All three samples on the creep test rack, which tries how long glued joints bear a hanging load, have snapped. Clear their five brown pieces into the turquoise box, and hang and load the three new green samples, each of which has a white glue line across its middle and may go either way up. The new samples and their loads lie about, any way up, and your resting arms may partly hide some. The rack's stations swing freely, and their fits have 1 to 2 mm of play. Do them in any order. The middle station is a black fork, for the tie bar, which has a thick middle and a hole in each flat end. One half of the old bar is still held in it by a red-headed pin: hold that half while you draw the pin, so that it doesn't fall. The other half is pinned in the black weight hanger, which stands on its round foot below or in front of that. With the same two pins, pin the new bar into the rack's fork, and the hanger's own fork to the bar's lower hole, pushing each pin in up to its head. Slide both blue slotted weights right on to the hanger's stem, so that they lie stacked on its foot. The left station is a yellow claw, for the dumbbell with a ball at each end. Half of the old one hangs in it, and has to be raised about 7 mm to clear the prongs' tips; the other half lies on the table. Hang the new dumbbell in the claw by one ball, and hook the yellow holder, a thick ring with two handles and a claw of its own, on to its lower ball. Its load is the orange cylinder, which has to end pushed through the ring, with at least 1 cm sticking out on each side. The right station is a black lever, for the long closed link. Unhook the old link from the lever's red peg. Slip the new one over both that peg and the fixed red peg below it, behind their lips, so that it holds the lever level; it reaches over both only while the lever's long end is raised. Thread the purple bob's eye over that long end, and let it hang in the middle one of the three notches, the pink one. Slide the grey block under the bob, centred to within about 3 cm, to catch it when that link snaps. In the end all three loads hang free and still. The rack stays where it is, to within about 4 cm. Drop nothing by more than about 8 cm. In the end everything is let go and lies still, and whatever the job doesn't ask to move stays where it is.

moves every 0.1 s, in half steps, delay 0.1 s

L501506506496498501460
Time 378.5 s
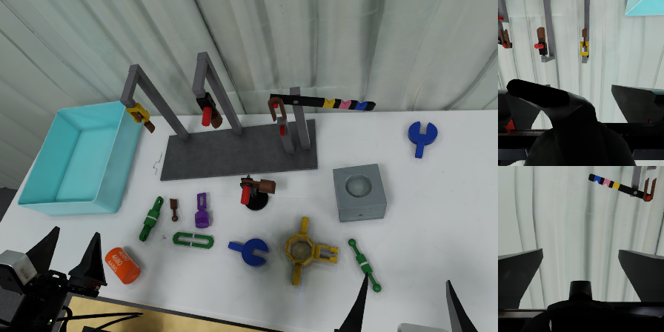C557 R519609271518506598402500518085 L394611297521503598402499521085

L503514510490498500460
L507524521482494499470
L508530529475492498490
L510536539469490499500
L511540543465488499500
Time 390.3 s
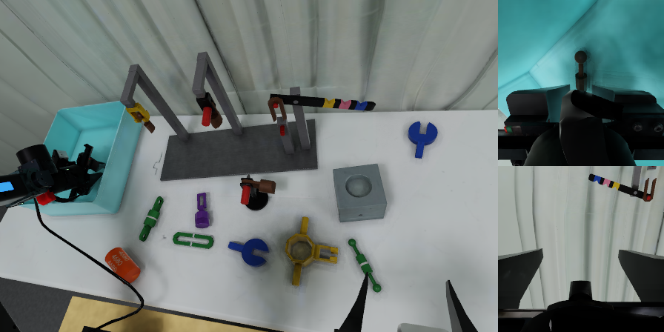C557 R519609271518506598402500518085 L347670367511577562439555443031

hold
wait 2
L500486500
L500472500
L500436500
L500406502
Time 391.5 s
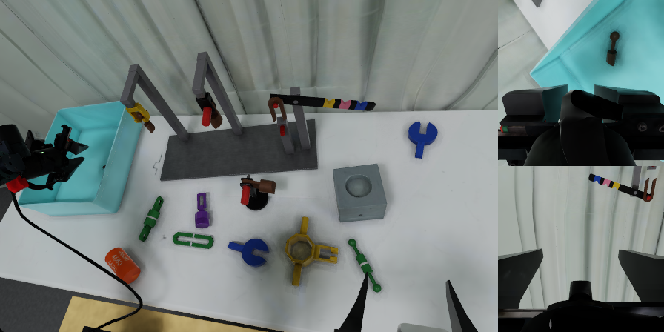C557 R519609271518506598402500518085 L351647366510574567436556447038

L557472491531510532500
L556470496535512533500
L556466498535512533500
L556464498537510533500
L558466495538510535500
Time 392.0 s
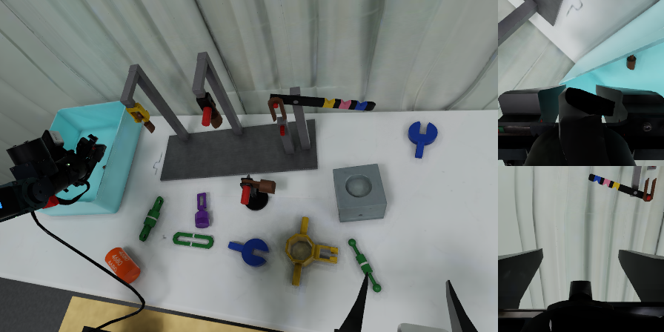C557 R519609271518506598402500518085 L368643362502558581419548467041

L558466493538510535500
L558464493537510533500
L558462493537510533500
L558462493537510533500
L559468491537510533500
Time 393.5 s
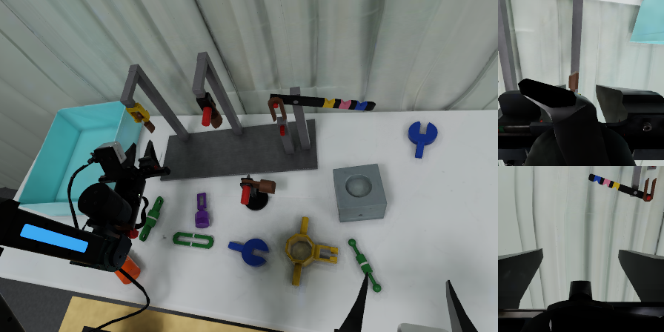C557 R519609271518506598402500518085 L402633356505505600400505505041

L510492497507500507500
L510494497507500507500
L512494496507502507500
L504494497505500503500
L500494500
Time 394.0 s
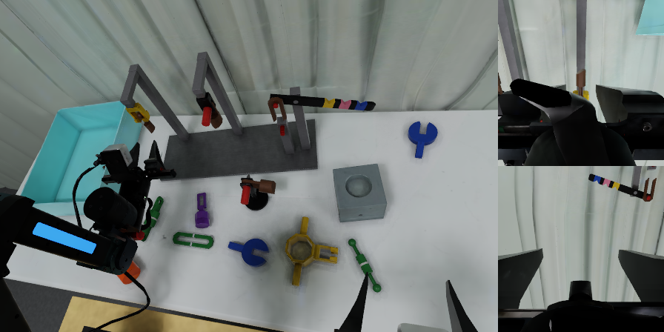C557 R519609271518506598402500518085 L405632355506501600400501506041

hold
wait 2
L499498506
L500498512500502502500
L500500526
L500504538498506502500
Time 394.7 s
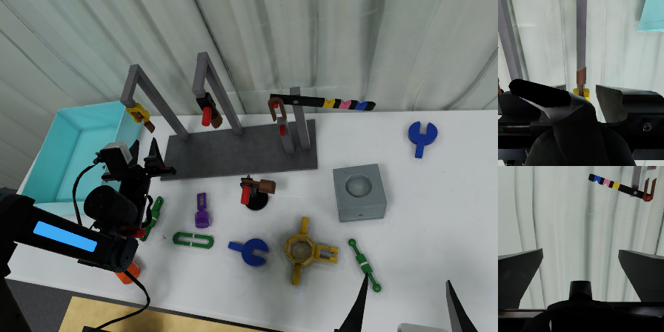C557 R519609271518506598402500518085 L405631357506499600400500506041

L501506544498506502500
L502506540498506502500
L502506526
L501506520
L499504520
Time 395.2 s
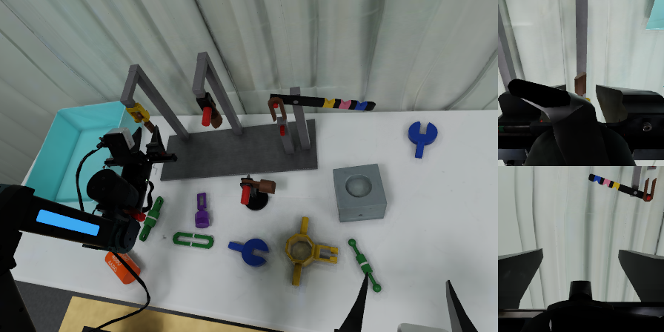C557 R519609271518506598402500518085 L405631365509499600400500509041

L498504514
L499504508
L499506506
L499504506
L498504502
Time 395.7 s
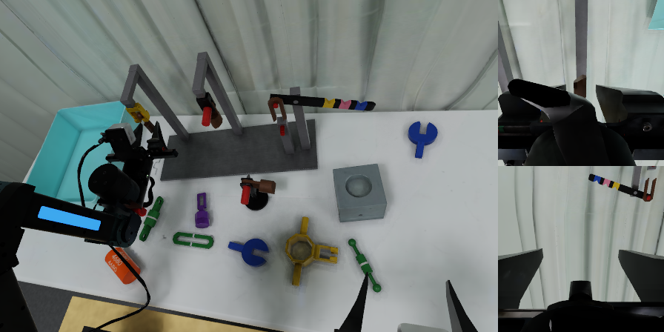C557 R519609271518506598402500518085 L405631368509499600400500509041

L498504502500502500460
L498504500500502500460
L498502500500502500473
L500500500500502500484
L500500500500500500485
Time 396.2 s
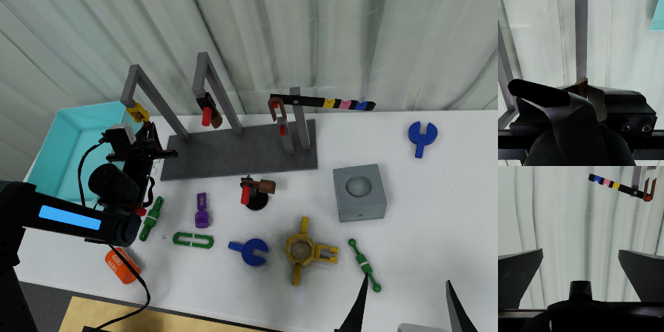C557 R519609271518506598402500518085 L405632368510500600400500510016

L500500500500500500485
L500498500
L500496500
L500492500
L500488500
L500484500
L500486500
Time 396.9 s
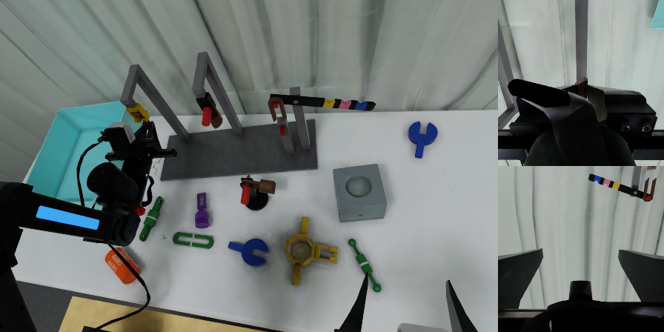C557 R519609271518506598402500518085 L405631368510499600400500510016

L500490500
L500494498
L500496498
hold
hold
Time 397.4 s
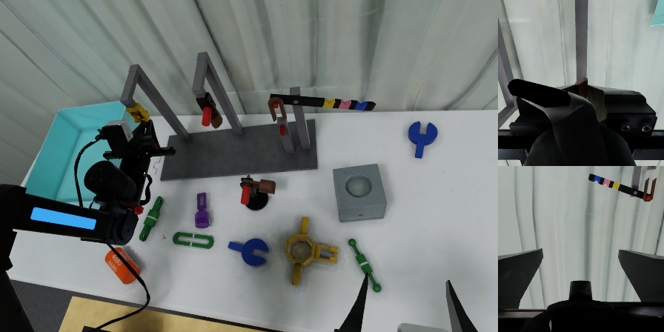C557 R519609271518506598402500518085 L405629368510500600400500510016

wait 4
L500502500
hold
L500504498
L500504498
L500502490
L500502484
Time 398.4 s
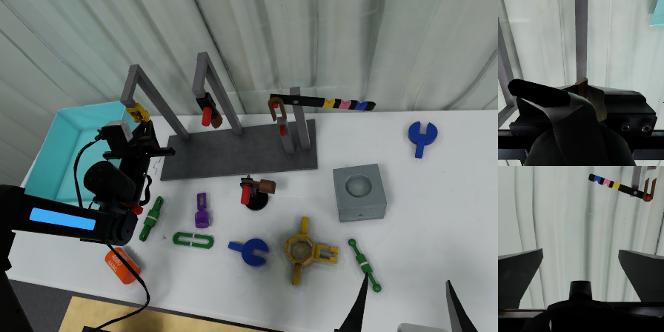C557 R519609271518506598402500518085 L405629367510500600400500510016

L502500486
L502494488
L502494486
L500496486
L500496490
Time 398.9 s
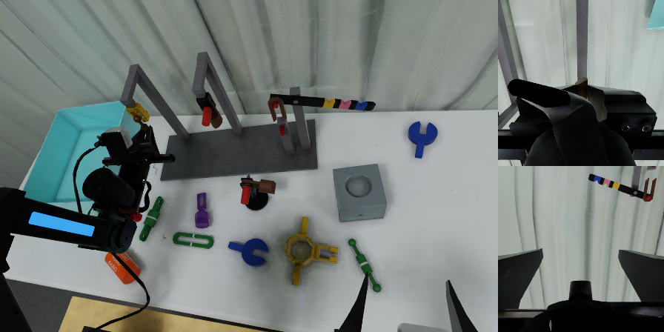C557 R519609271518506598402500518085 L405630364510501599401500510016

L501494492
L500494490
L501494492
L502496498
L502494500
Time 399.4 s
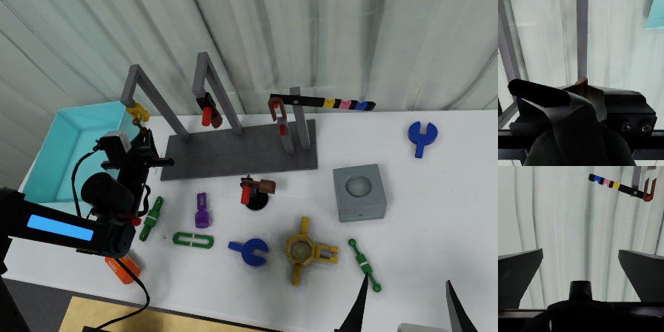C557 R519609271518506598402500518085 L405630362510500599401500510016

L502496500
L500496500
L500496500
hold
hold
hold
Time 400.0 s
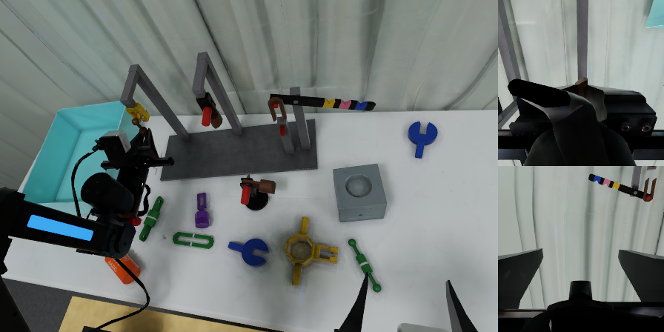C557 R519609271518506598402500518085 L405630362510500599401500510016

hold
L497500492498500500490
L492500487496500501490
L473504482486498504490
L455512483479498507490
L435522488469498509490
L430530492463498510490
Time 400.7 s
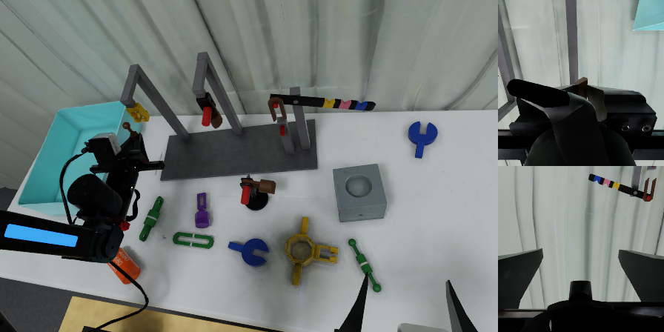C557 R519609271518506598402500518085 L399629359508508599400498508016

L449526496471500506490
L451528497469500507490
L441526499465500509490
L447518498473498506490
L447524496469500507490
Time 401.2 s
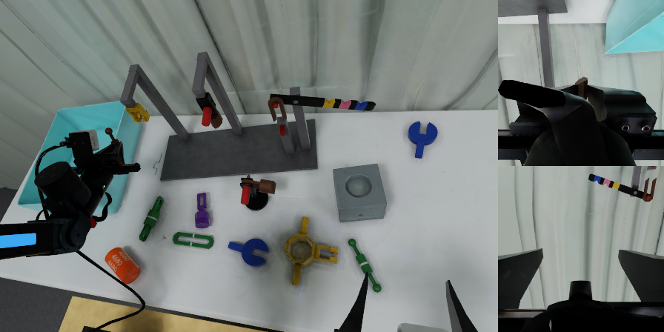C557 R519609271518506598402500518085 L384633358504531595400493506016

L441526497465500507490
L447518496473498506490
L448522494471500506490
L443524495465500507490
L447516496473498506490
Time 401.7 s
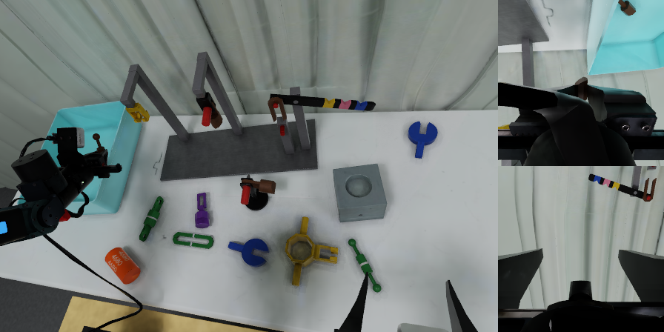C557 R519609271518506598402500518085 L369637358499554584401488506016

L448522492469500507490
L440528493465500507490
L446522494470498505490
L448526490468498505490
L438526491464498505490
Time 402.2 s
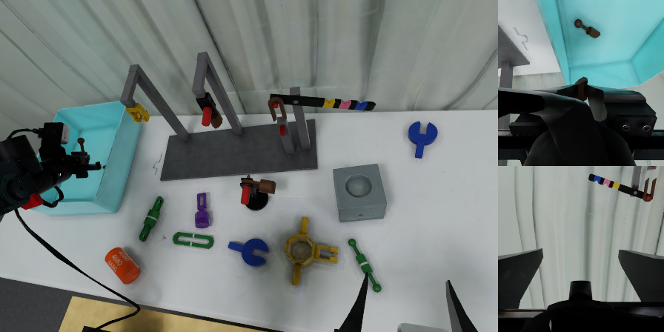C557 R519609271518506598402500518085 L357640357494569572401485507016

L446520492473498506490
L446522488469498507490
L440524491465498507490
L444520488470498505490
L449534483470498505490
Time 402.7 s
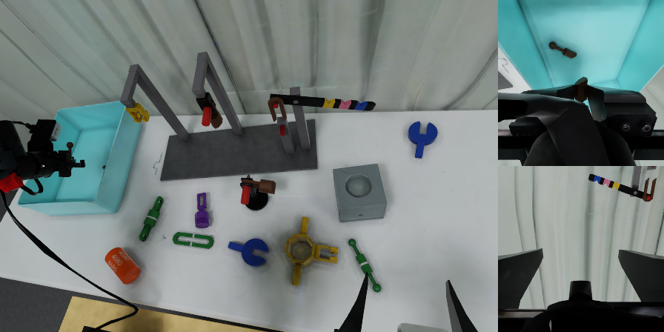C557 R519609271518506598402500518085 L344643357488583554402480508016

L452544489470498505490
L458564490476498504490
L474578488484498500490
L489560494490500500490
L494550501
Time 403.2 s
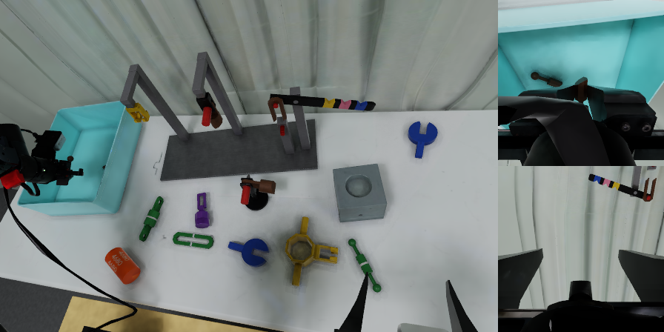C557 R519609271518506598402500518085 L335657355485591539403479511016

L496546503
L498548500
L500544498
L500534500
L500528500
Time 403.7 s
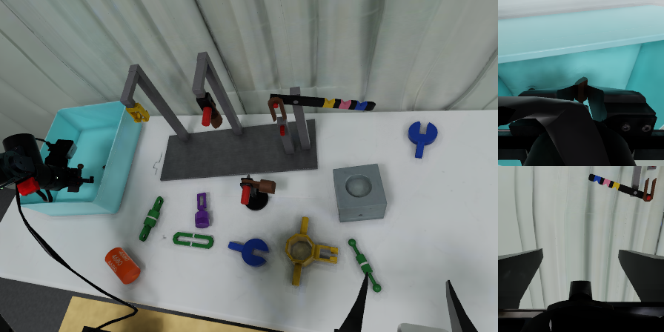C557 R519609271518506598402500518085 L334665356484591539403478511016

L500526498
L500524498
L502524498
L502518498
L501518496
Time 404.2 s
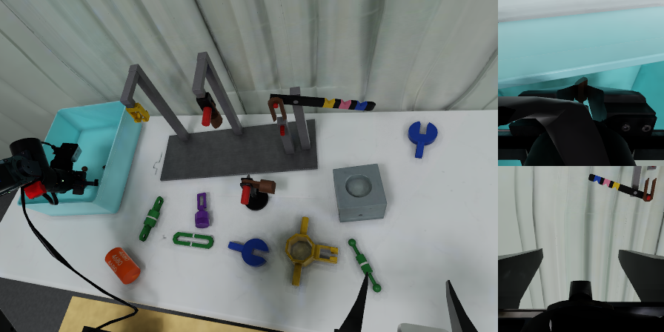C557 R519609271518506598402500518085 L334669356484591539403478511016

L501520496
L502516498
L502512498
L502506498
L502506498
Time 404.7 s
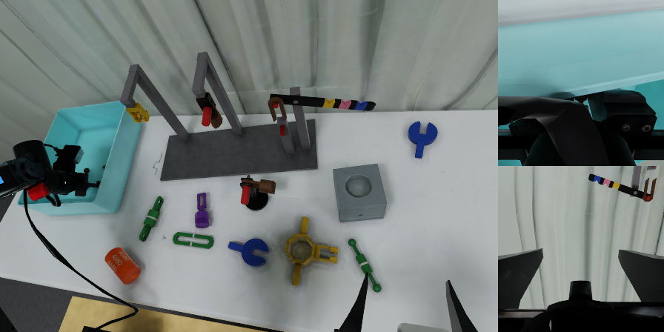C557 R519609271518506598402500518085 L334671356484591539403478511016

L502506498
L502506498
L502506498
hold
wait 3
L500500500500500498517
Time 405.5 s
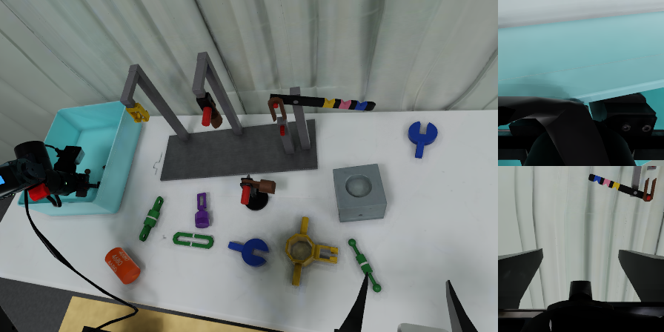C557 R519609271518506598402500518085 L334672355484591538403479511016

L500500500500500500517
L500500498500500500514
hold
hold
hold
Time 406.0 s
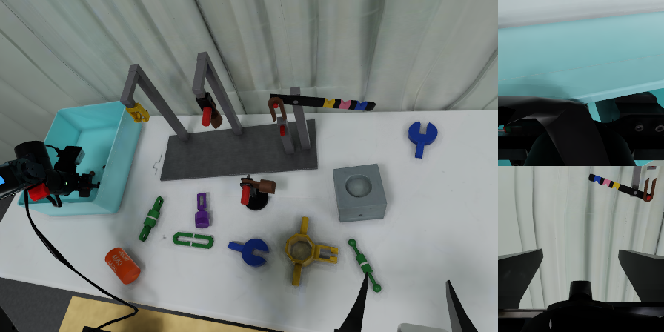C557 R519609271518506598402500518085 L334672355485591538403479511031

hold
L498484502
L498472502
L498438500
L498412502
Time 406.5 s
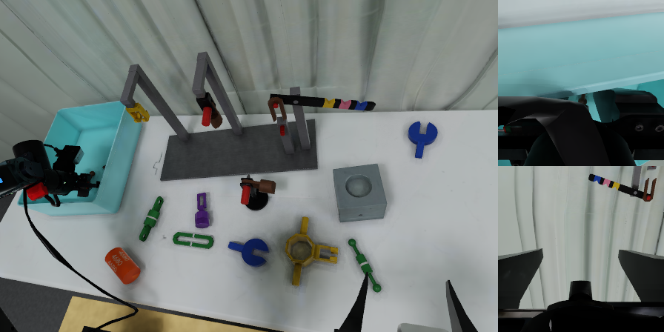C557 R519609271518506598402500518085 L334668355485591538403479511031

L508398499
L519398495502500500500
L545424491502500498523
L566446492504500497523
L559470491502500498513
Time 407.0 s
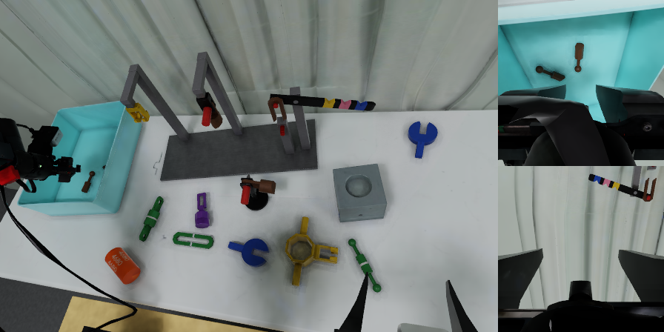C557 R519609271518506598402500518085 L339649355485590541403479511047

L559482489502498498500
L563486488504496497500
L576486493508498497500
L551488500508498499500
L546488499506498501500
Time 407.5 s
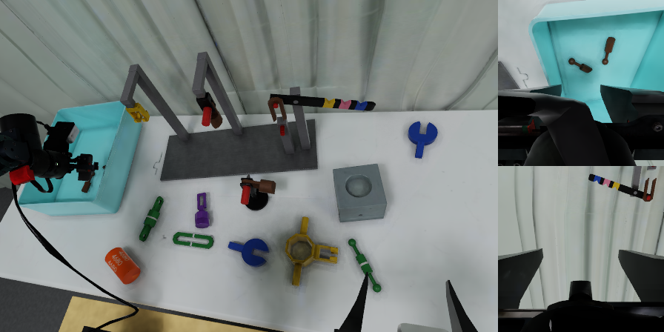C557 R519609271518506598402500518085 L355645353488590543402482511054

L556488496506498501500
L576484495508500499500
L553486500508498499500
L546486499508496499500
L554486496508496499500
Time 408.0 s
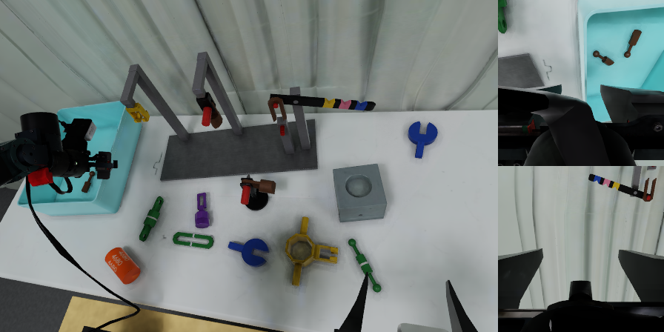C557 R519609271518506598402500518085 L368644351489588546402482511054

L576484495508500499500
L550486498508498499500
L546484499508496499500
L554482498510496498500
L577480498510500498500
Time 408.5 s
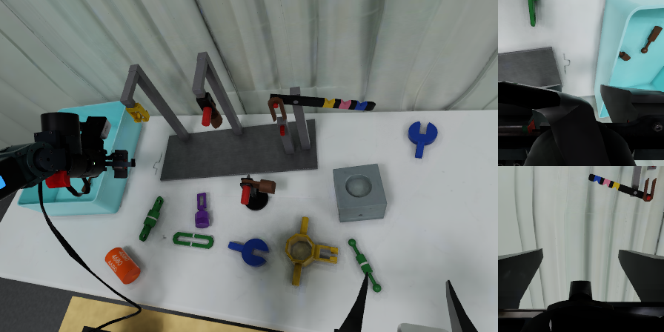C557 R519609271518506598402500518085 L381642350490586550402484510054

L551486500508498499500
L544484499510496498500
L554482498512496498500
L577478500514498496500
L551482502510498498500
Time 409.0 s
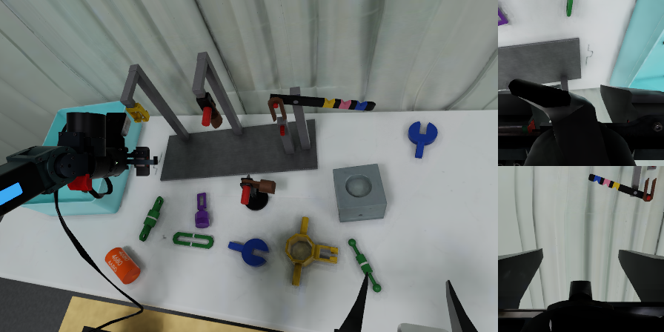C557 R519609271518506598402500518085 L397640349493583555402485510054

L545482501508496499500
L553480500510496498500
L575476499512498496500
L549482501510498498500
L547480505512496498500
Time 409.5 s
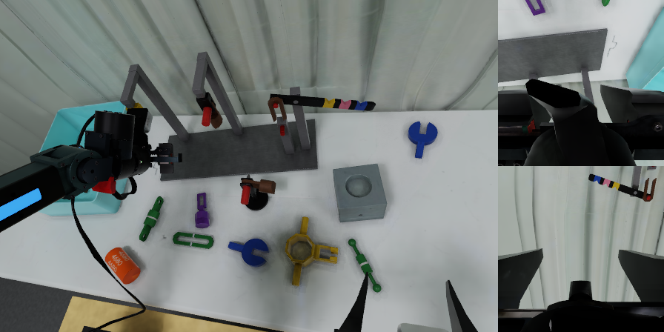C557 R519609271518506598402500518085 L411637348496580560401488510054

L555482504512496498500
L577480500514498496500
L549484503510498498500
L545484503510496498500
L553482504510494498500
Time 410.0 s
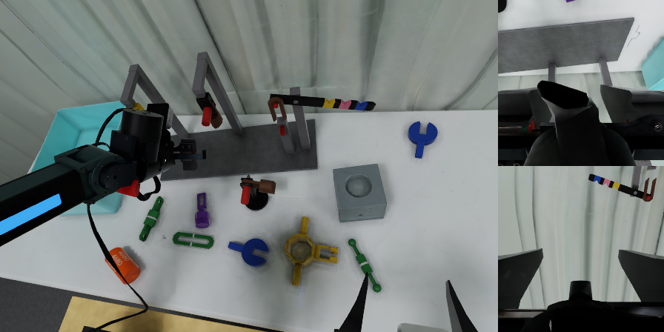C557 R519609271518506598402500518085 L424635348498576565401489509054

L575480499512498496500
L548484499510498498500
L545486501510496498500
L555482504512494498500
L575480499512498496500
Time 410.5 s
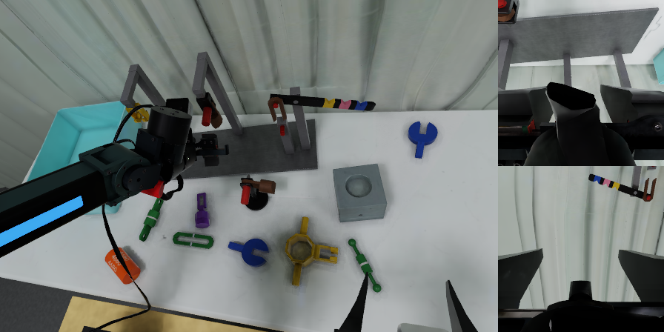C557 R519609271518506598402500518085 L438632348499572570401491508054

L548484499508498499500
L542486500508496501500
L553484500510494500500
L574484497512498498500
L548488497508498499500
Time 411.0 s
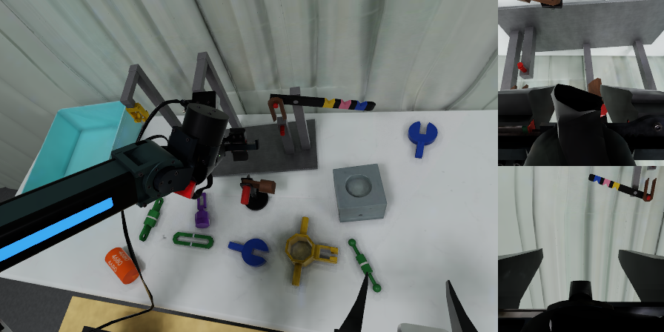C557 R519609271518506598402500518085 L453629347501567574401493508054

L543486502510496498500
L551480504514494498500
L567478502516496496500
L546484499512498498500
L533482505512496498500
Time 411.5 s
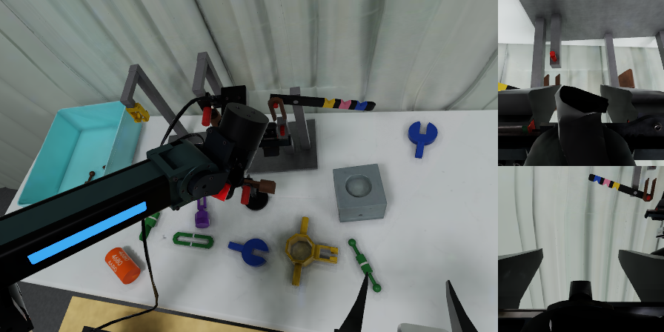C557 R519609271518506598402500518085 L467626347504561579400496508054

L530480510512496498500
L535480507512498496500
L531484505512498496500
L523486505510496498500
L517488506508496499500
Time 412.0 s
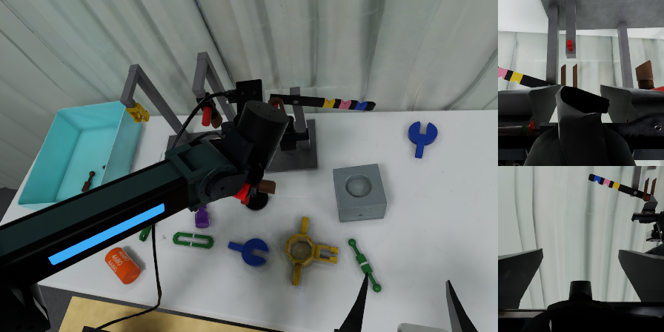C557 R519609271518506598402500518085 L475624348505556583400498508054

L513488504508496499500
L511490504506498499500
L513488504508498499500
L515488504508498499500
L512490502506498501500
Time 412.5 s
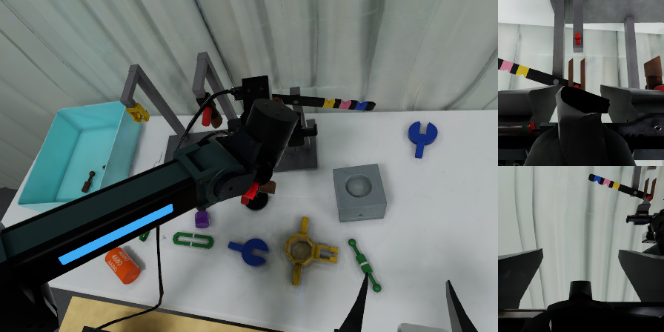C557 R519609271518506598402500518085 L478622349506553585400500507054

L506494501
L500496502
hold
hold
hold
